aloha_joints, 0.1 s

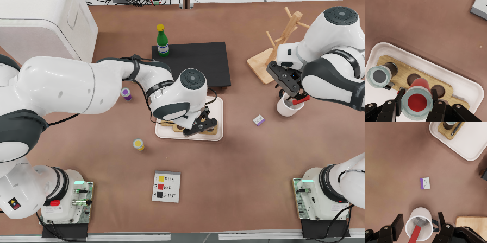R joints 33 -31 -1 -151 -1 120 -90, 307 -335 262, 1 0 -100, 83 56 0, 58. L joints -51 18 -15 -122 7 139 90, 242 -2 122, 1 0 -100, -35 94 0, 44. Camera -96 26 1037, 35 1 -94, -1 -100 -2
[-0.894, 0.310, -0.260, -2.124, 0.118, 2.434, 1.567, 0.50, 0.570, -0.545, -0.018, -2.642, -0.016, 2.086, -1.570, 0.66]

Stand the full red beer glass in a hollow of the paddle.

[-0.893, 0.377, -0.253, -2.084, 0.127, 2.454, 1.571, 0.04, 0.570, -0.545, -0.018, -2.642, -0.016, 2.086, -1.570, 0.66]
